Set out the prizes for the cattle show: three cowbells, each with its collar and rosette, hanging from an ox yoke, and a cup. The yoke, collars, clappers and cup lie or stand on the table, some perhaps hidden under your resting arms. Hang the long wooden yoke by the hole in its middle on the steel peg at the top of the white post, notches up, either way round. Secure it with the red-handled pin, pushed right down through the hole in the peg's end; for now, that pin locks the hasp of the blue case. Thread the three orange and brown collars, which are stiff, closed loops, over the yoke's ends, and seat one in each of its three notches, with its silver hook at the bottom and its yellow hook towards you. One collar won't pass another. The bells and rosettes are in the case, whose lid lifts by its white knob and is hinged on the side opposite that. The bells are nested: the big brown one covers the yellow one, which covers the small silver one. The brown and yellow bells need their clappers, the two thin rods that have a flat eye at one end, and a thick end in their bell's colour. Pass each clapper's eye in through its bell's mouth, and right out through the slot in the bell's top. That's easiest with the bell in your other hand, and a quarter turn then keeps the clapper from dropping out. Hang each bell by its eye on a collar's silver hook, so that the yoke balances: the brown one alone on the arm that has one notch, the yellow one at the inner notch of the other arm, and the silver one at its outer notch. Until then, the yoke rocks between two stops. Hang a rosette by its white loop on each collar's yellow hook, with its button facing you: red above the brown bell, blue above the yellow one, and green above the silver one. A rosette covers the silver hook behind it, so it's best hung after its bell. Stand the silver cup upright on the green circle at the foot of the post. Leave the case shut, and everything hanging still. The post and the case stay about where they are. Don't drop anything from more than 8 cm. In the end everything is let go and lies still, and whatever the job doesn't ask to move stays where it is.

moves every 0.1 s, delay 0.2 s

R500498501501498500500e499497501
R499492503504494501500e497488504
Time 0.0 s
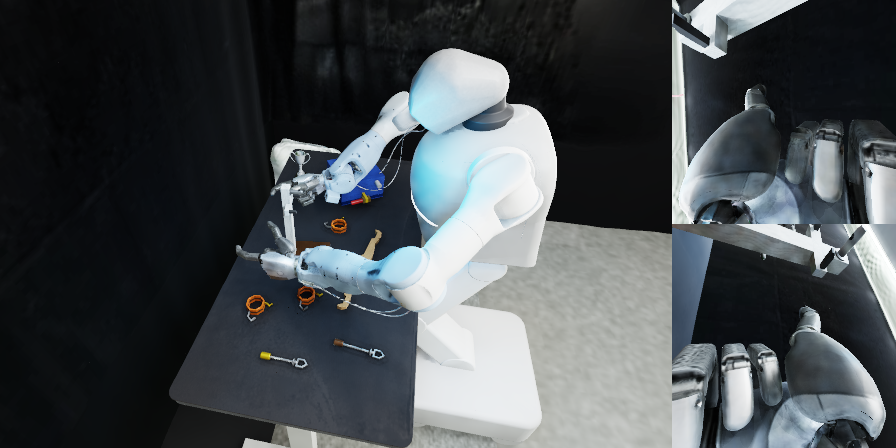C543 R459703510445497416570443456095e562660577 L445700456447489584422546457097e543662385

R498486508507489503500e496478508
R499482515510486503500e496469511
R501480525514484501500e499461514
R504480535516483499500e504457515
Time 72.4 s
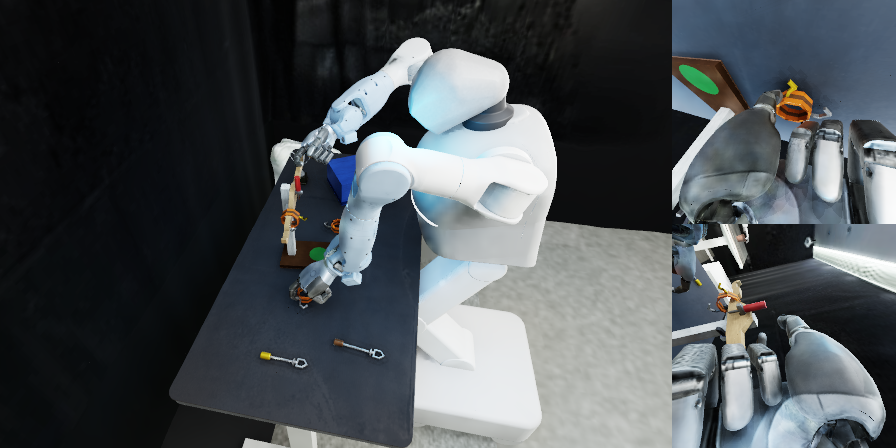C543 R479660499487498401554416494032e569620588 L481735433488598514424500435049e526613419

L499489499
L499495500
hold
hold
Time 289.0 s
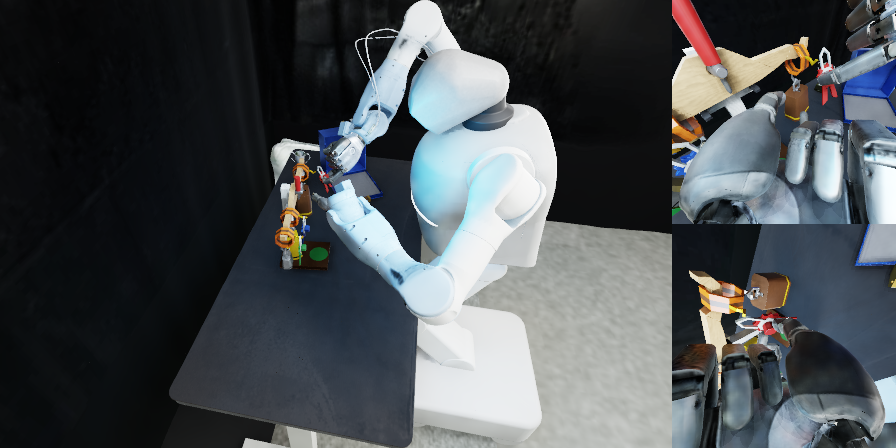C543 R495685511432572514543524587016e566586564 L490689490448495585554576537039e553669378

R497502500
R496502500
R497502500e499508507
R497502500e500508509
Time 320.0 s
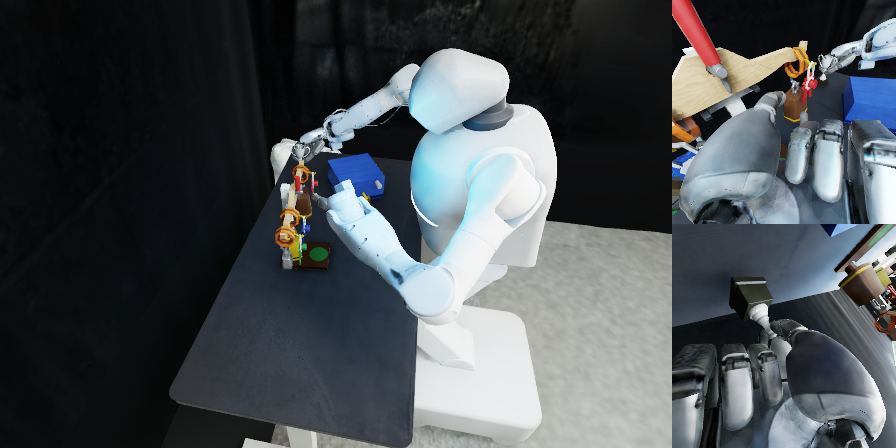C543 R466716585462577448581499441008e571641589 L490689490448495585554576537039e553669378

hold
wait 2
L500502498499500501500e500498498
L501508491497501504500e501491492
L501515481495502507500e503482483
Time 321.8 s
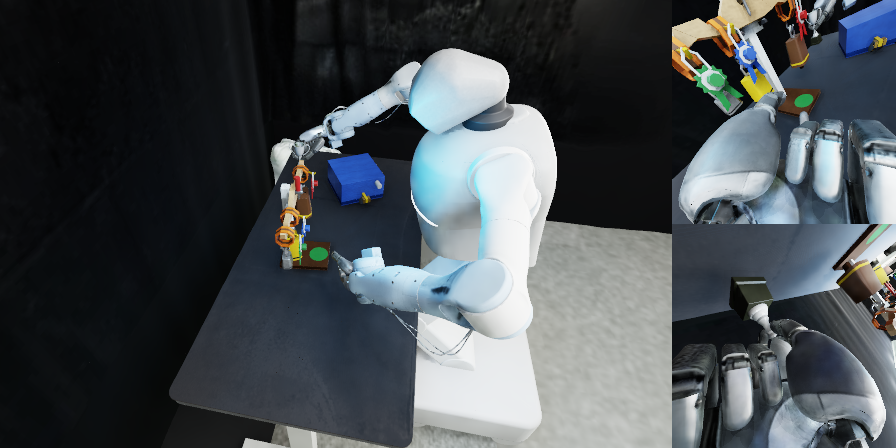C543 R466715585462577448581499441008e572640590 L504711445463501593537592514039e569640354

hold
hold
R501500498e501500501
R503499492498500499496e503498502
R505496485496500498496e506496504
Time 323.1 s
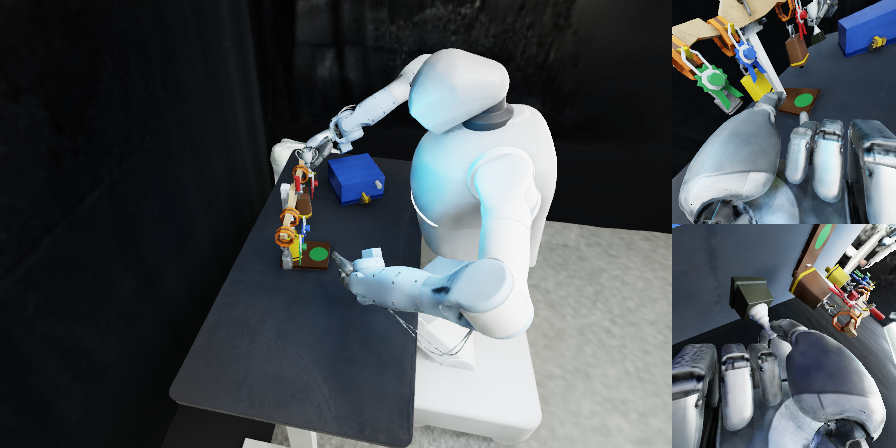C543 R479705553475570433582479447008e584635596 L504711445463501593537592514039e569640354

R535470451497494498496e521496506
R536470454498493498496e520497505
R537471459499493499496e519498504
R536474464499494500496e518499503
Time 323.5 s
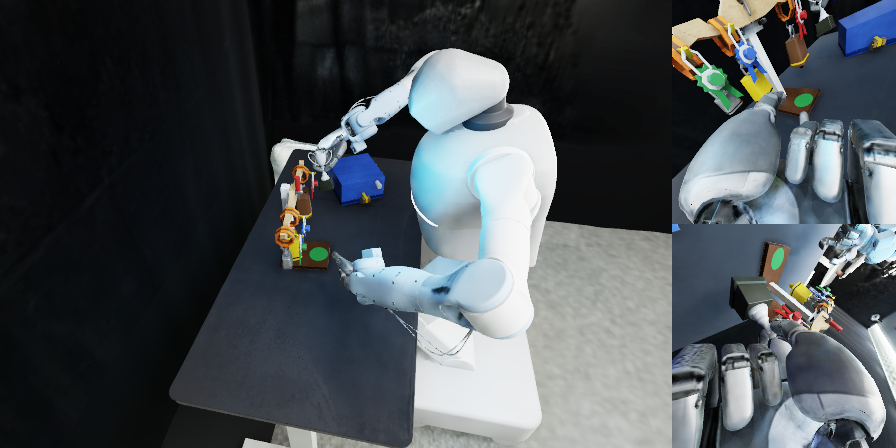C543 R494692531485568428586472456008e593633598 L504711445463501593537592514039e569640354

R532478470500495500496e515500502
R527482476501496500496e512500501
R520487483501497500496e509501501
R511493491e505501500
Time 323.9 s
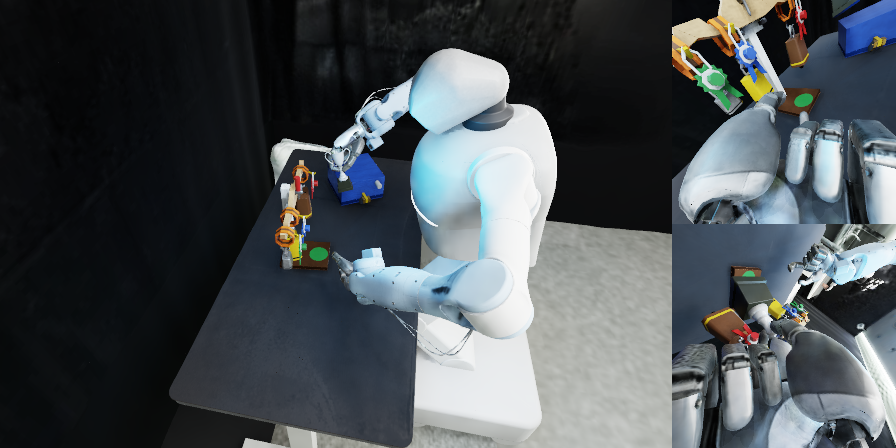C543 R508682517491568427589472463008e599633599 L504711445463501593537592514039e569640354

R504498497e502500500
hold
hold
hold
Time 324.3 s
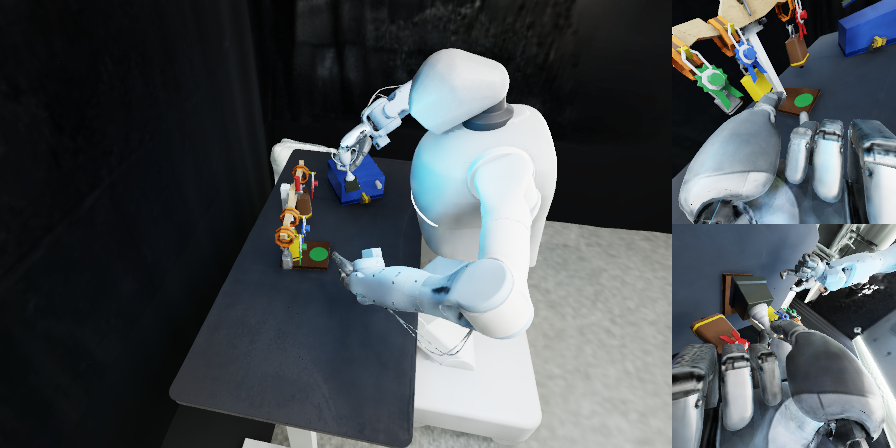C543 R511680515492568428589472464008e600633599 L504711445463501593537592514039e569640354

hold
R498503499501499501496e496500500
R493511496503497501496e486500498
R489521490505494501496e472502496
R486530481507491501496e462507492
R485537470507489502496e454516487
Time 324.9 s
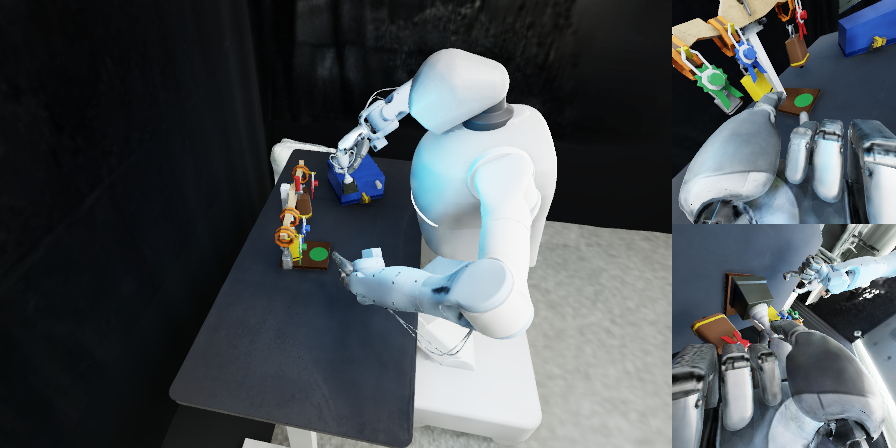C543 R508685513494572430591475467008e594635598 L504711445463501593537592514039e569640354

R487540460504488502496e453526482
R490540451501489502496e456535477
R496539445498490502496e463541473
R501534445496492502496e472543471
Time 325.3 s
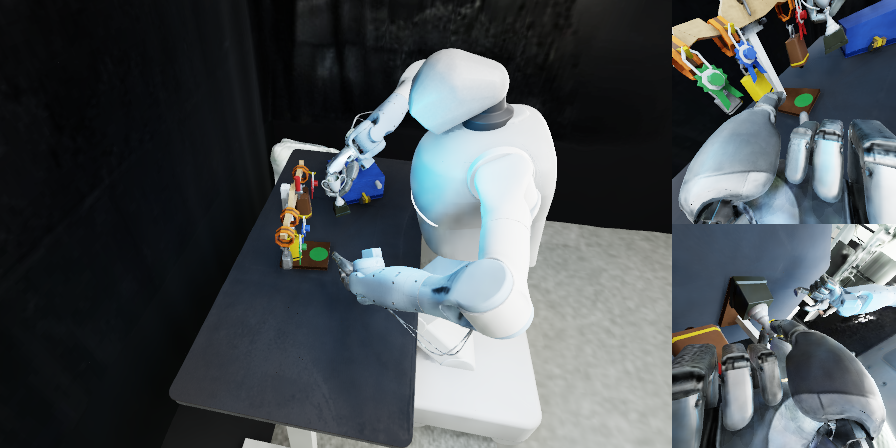C543 R502702497503576436596481481008e577644591 L504711445463501593537592514039e569640354

R504527450495494501496e482540473
R504520460495496500496e489533477
R503511476496498500496e495519486
R502504491e498507495
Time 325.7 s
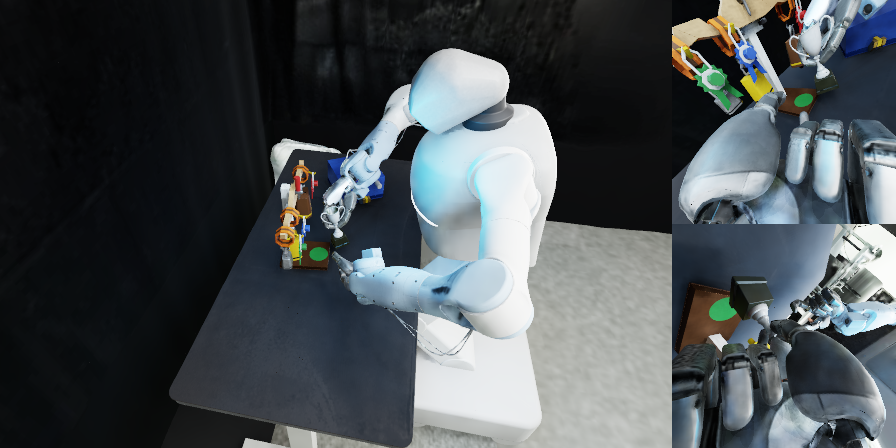C543 R502714477507572431598482491008e567659581 L504711445463501593537592514039e569640354

hold
hold
hold
hold
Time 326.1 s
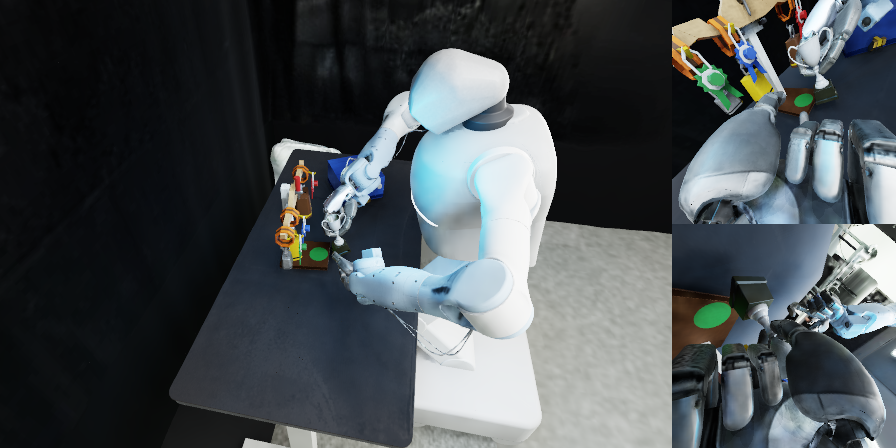C543 R502715474507571430598482492008e564661578 L504711445463501593537592514039e569640354

R493502498501497503496e492495496
R477505497502490509496e476483488
R464504500505485515496e467472482
R470500504505488513496e474475485
R487499502502495505496e490489494
R498500501
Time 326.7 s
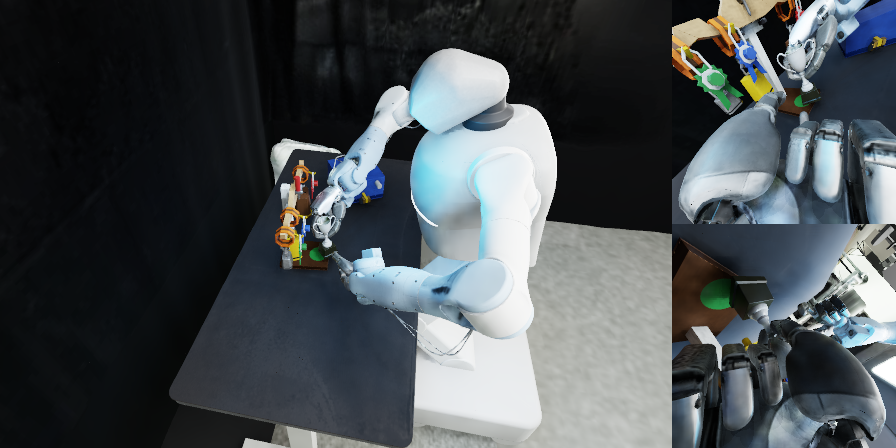C543 R491716475506576436600499509008e556655574 L504711445463501593537592514039e569640354

hold
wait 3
R498502500501504501496
R496504500501506501496
R497504500500505501496
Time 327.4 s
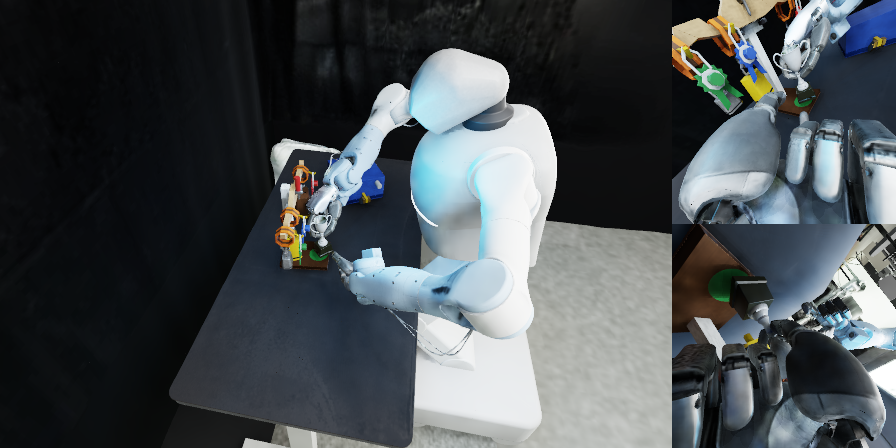C543 R490716475504577436600500507008e555653573 L504711445463501593537592514039e569640354

R497503500500505501496
R497503501501506500496
R498502501501505500496
R498502500500504501496
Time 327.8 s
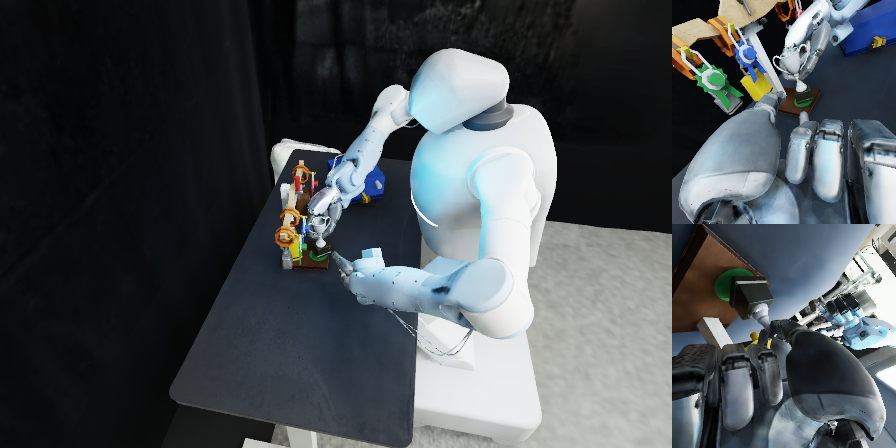C543 R488718475499577437600500498008e555654573 L504711445463501593537592514039e569640354

R498502500500504501496
R498503500500504500496
R497503500501504501496
R497502500501504501496
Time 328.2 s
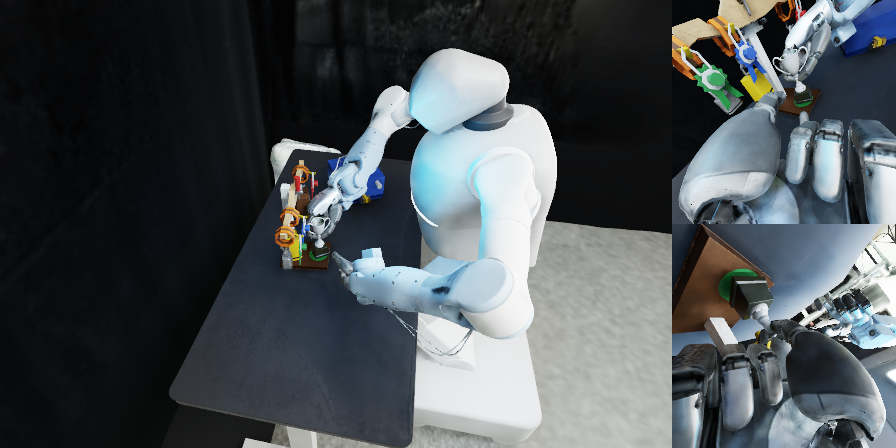C543 R488719475494577437600501492008e555655572 L504711445463501593537592514039e569640354

hold
R500502500
R500503500
R500503500
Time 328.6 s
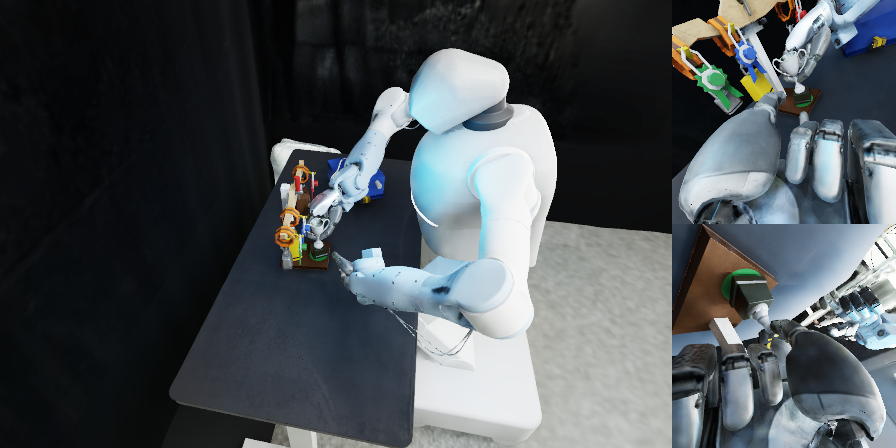C543 R487720475491578438599502489008e555656572 L504711445463501593537592514039e569640354

R500503500
R500503500
R500502500
R500501500500501500526
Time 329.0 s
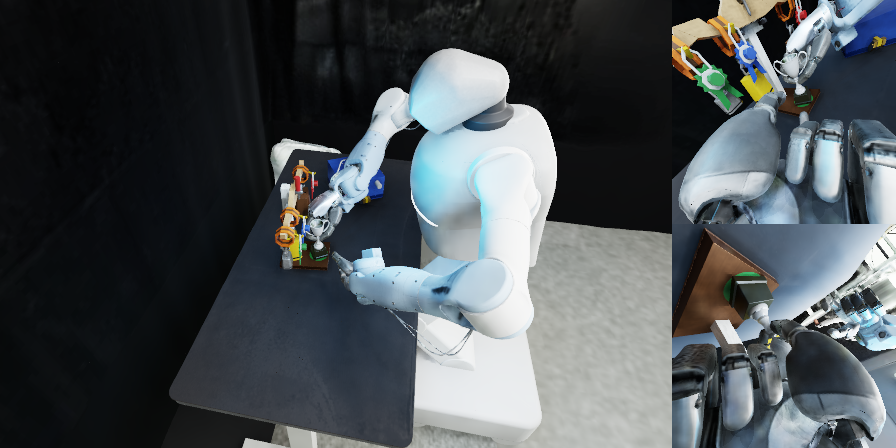C543 R487721475491578438599502489008e555656571 L504711445463501593537592514039e569640354

R500501500500501500526
R500501500500500500517
hold
hold
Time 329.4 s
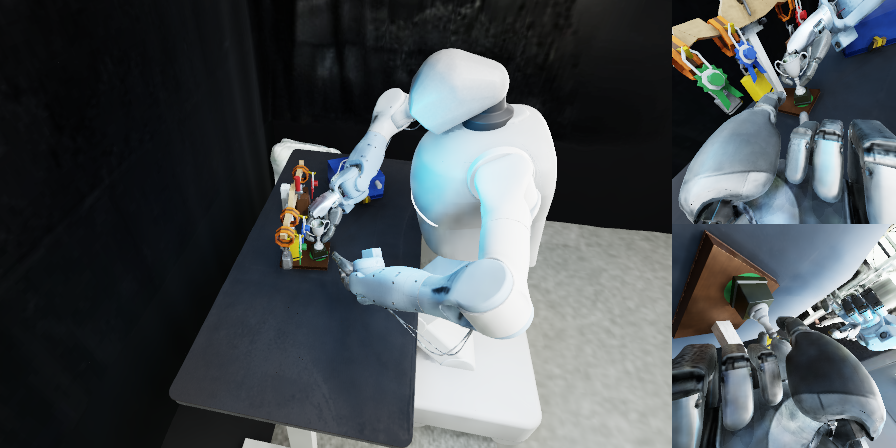C543 R487721475491578438599502488028e555656571 L504711445463501593537592514039e569640354

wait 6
R503497505e503497505
R511489517501503500500e510489517
R520479529501506499500e519481529
R527473535501507499500e527476534
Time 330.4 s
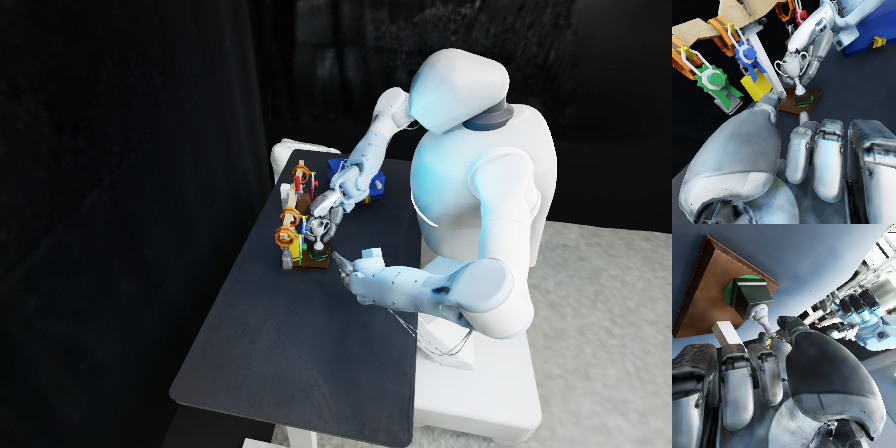C543 R490719478490578438599502487028e558654575 L504711445463501593537592514039e569640354

R530471533500507499500e532476533
R528473526499507499500e530481526
R518482516499505499500e520488516
R506493506e508496506
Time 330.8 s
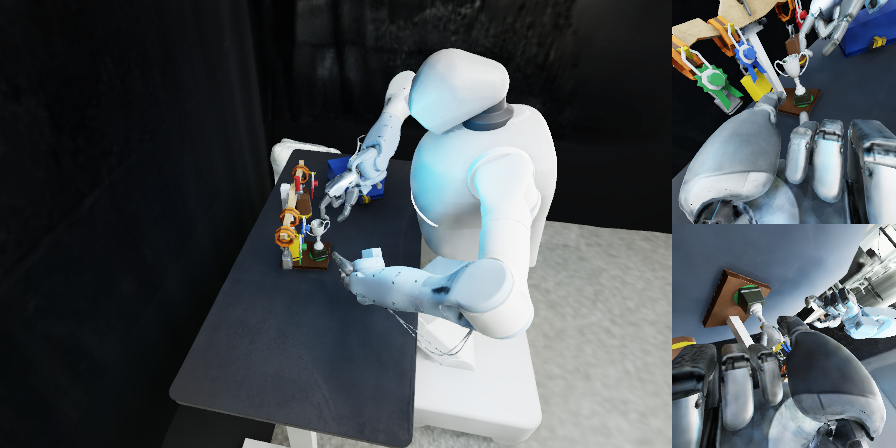C543 R502708491486578440597500477028e567646586 L504711445463501593537592514039e569640354

hold
hold
hold
hold
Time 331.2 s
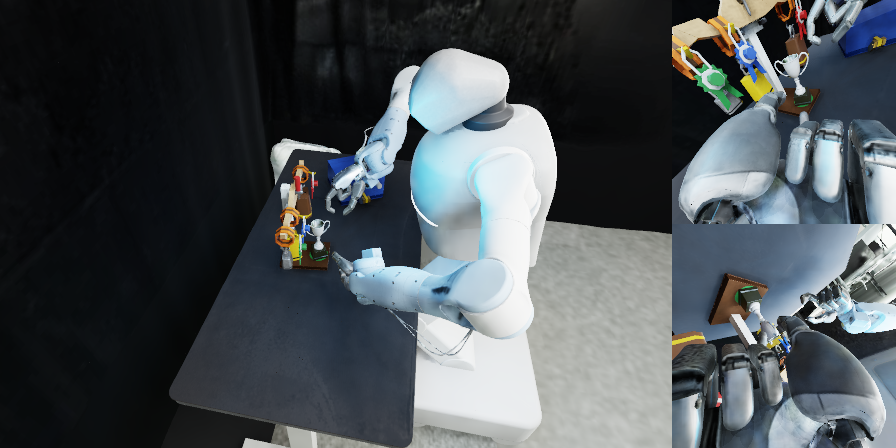C543 R504706492485578439597499475028e571644589 L504711445463501593537592514039e569640354

hold
hold
hold
hold
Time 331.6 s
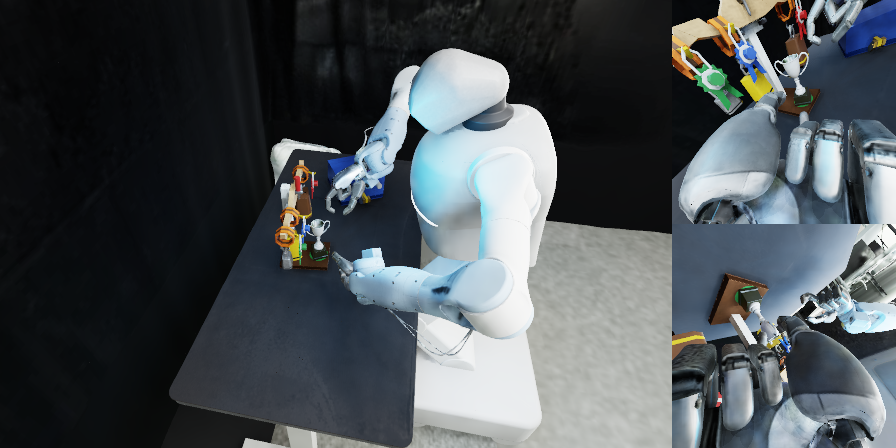C543 R504706492485578439597499475028e571644589 L504711445463501593537592514039e569640354

hold
hold
hold
hold
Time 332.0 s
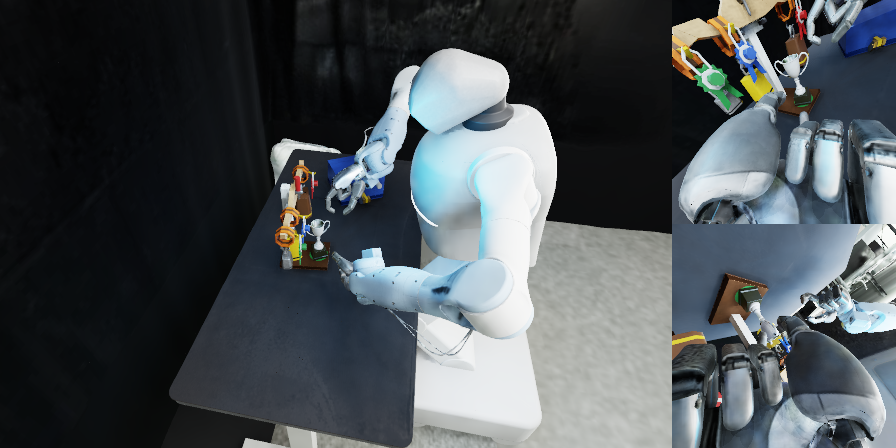C543 R504706492485578439597499475028e571644589 L504711445463501593537592514039e569640354

hold
hold
hold
hold
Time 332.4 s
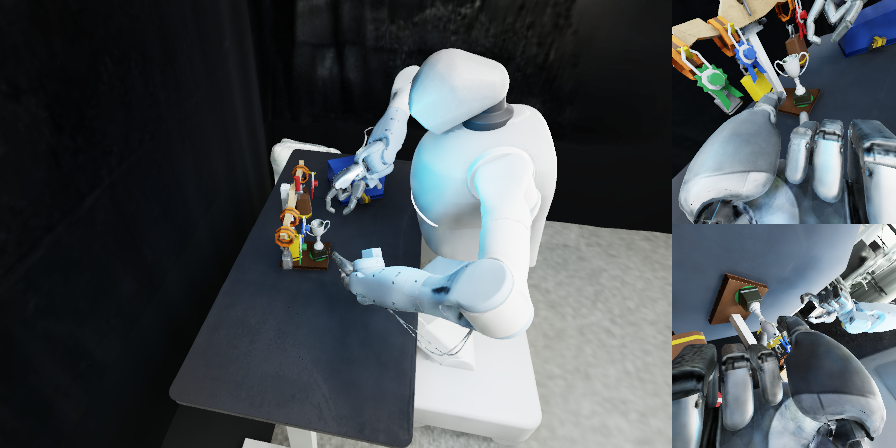C543 R504706492485578439597499475028e571644589 L504711445463501593537592514039e569640354

done
